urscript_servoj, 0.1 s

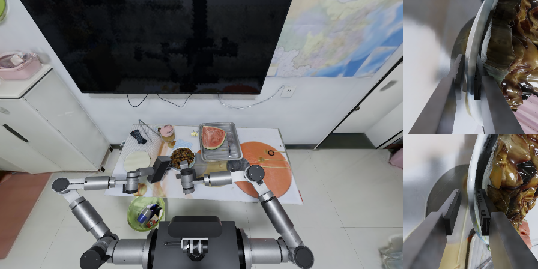R joints 19 117 -3 -69 67 81 -3, 423 89 88, 67 16 -73, 71 16 69, 18. L joints -30 47 29 -129 -65 37 -148, 454 157 72, 49 -52 -70, 52 -47 71, 8. Camera -46 -18 1027, 63 0 -78, 0 -100 0
servoj([0.3298, 2.0426, -0.0490, -1.1980, 1.1615, 1.4080, -0.0569]) # right
rq_move(206) # right
servoj([-0.5280, 0.8184, 0.5025, -2.2512, -1.1304, 0.6402, -2.5917]) # left
rq_move(233) # left

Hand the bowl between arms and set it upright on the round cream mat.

servoj([0.3608, 2.0237, 0.0132, -1.1828, 1.2381, 1.4545, -0.1202]) # right
rq_move(205) # right
servoj([-0.4708, 0.7955, 0.4467, -2.2516, -1.1003, 0.6597, -2.5672]) # left
rq_move(255) # left
